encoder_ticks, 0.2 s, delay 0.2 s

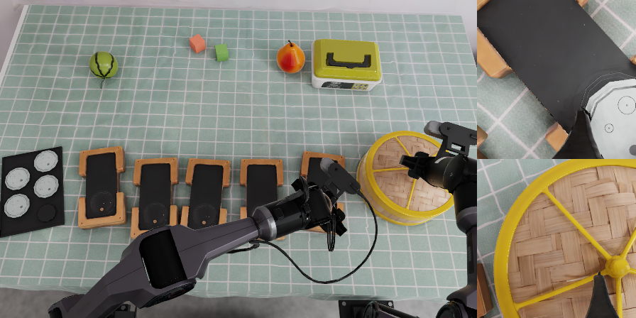R joints -19 80 -54 3 42 4, 310 -417 140, 45 -17 -88, -37 -93 0, 43. L joints -66 132 -113 13 52 -24, 248 -202 66, 27 -32 -91, -77 -64 0, 53. Camera 9 -4 872, 40 -1 -91, -1 -100 1
1828,2959,1438,2076,2521,2089,43,1295,3550,764,2196,2634,1775,53

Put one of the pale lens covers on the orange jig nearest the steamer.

1828,2959,1438,2076,2521,2089,42,1292,3556,755,2201,2635,1779,40
